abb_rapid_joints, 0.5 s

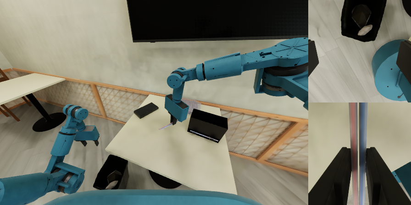R joints 13 94 149 68 115 -67 -59, 505 -112 224, 1 0 -100, -85 -52 -1, 13. L joints -118 -87 106 -109 -13 133 -23, 466 424 52, 1 0 -100, 2 -100 0, 72. Torso joints 174. Base. Camera 57 0 684, 82 1 -58, 1 -100 0
T_ROB_R: MoveAbsJ [12.5,93.8,149.2,67.6,114.8,-66.7,-58.8], vmax, fine, tool0;
T_ROB_R: g_MoveTo 12.7;
T_ROB_L: MoveAbsJ [-117.7,-87.2,105.6,-108.7,-13.3,133.4,-23.2], vmax, fine, tool0;
T_ROB_L: g_MoveTo 72.0;
Set_torso [173.9];
Set_base [0.0,0.0,0.0];

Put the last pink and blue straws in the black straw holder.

T_ROB_R: MoveAbsJ [12.5,85.8,141.0,60.8,122.5,-65.7,-51.0], vmax, fine, tool0;
T_ROB_R: g_MoveTo 10.4;
Set_base [0.0,0.0,0.1];
